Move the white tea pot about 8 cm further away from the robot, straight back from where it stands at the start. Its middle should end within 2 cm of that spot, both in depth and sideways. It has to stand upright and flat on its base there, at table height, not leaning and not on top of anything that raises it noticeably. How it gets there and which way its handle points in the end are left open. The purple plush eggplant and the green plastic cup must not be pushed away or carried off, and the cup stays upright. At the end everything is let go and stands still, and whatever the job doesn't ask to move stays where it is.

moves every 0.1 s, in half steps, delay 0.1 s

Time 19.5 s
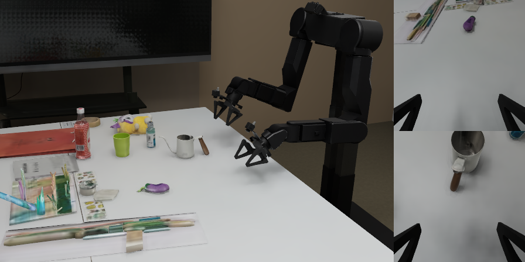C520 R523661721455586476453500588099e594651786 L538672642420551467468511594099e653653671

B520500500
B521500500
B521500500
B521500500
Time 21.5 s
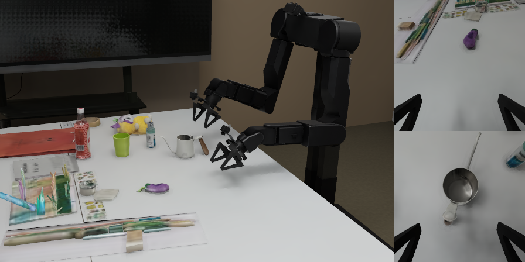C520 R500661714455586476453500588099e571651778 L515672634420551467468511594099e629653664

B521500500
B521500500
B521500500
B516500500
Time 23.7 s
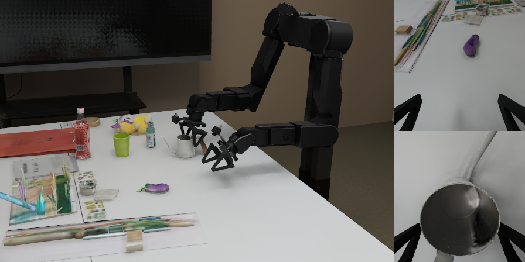C520 R490681708479597488453501588099e552645773 L508672632420551467468511594099e623653662

R480506498503500499500
R487510496
R484506491503500497500
R485504487e468480496
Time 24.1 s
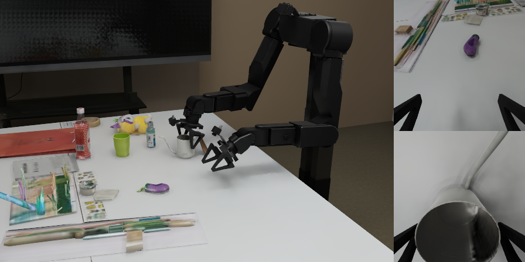C520 R487683709481598491454499589099e548643772 L508672632420551467468511594099e623653662

R490500484e469482498
R490496497
R492498506
R494498500
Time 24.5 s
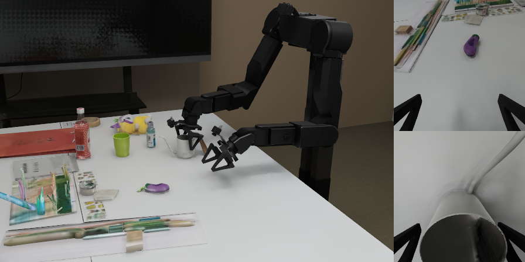C520 R487683707482598490453500588099e545641772 L508672632420551467468511594099e623653662

R495496496
R495496496
R497496497
hold
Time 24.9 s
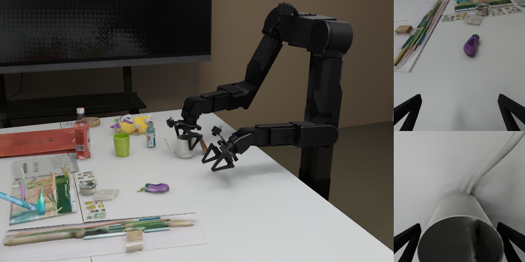C520 R486683707481598490453500588099e545641772 L508672632420551467468511594099e623653662

hold
hold
R501500498500500500462
R501500498500500500462
R501500498500500500476
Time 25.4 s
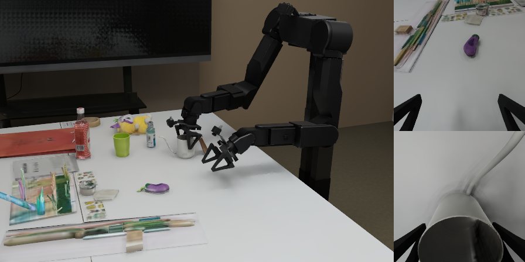C520 R486683707481598490453500588073e544641772 L508672632420551467468511594099e623653662

R501500498500500500489
R501500498500500500489
R501500498500500500489
R501490498
R501482498
R487470494
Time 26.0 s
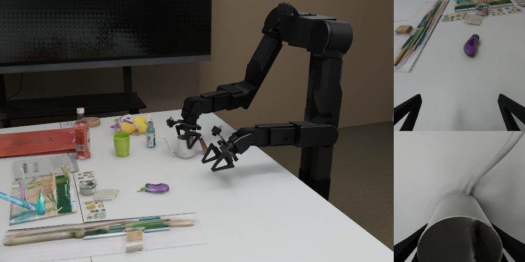C520 R487683707483598491453499588073e544640772 L508672632420551467468511594099e623653662

R474466489
R474468489e468478500
R485480493e477484505
R495496503
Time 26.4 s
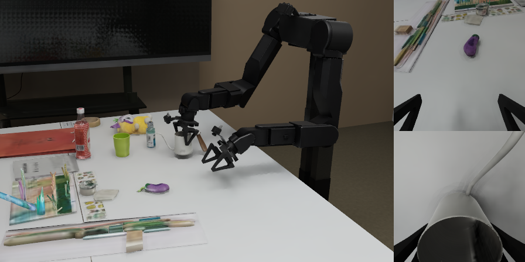C520 R484678704482598490452500588073e541638771 L508672632420551467468511594099e623653662

R496502511
R495500509
R498500508
R498500506
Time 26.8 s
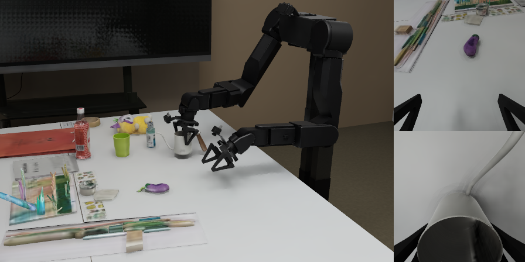C520 R483678705482598491453500588073e540638772 L508672632420551467468511594099e623653662

hold
hold
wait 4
R480500496
R460498487
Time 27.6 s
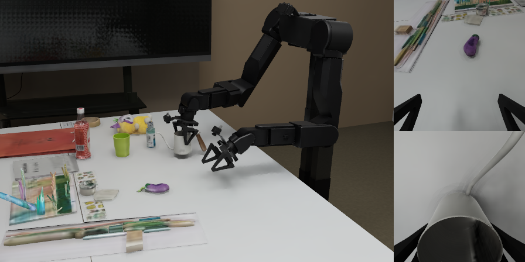C520 R483678706481598491453499588073e538636771 L508672632420551467468511594099e623653662

R444496479
R441488474
R454488468e458454467
R478492465e468466475
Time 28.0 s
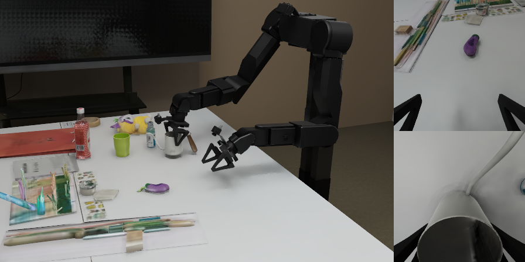C520 R472679705481598490454500589073e533631769 L508672632420551467468511594099e623653662

R483498475
R487506477
R490508474
R492500468
